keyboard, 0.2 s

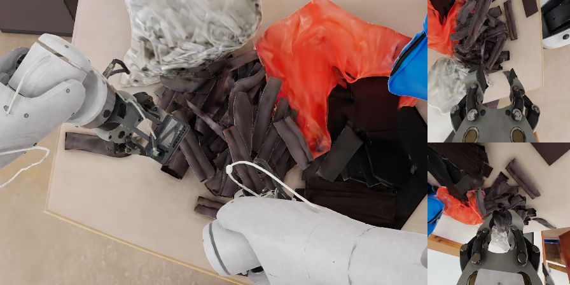R 81 956 137, 16 93 34, -90 28 -34, 24. L -102 893 233, 46 88 -7, -53 21 -82, 47. Camera 1123, 0 97 24, 100 0 0

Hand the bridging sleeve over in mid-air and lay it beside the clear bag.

R> a8 r4 w2 i3 q13 l5 x24 L> d36 r2 s11 i1 e6
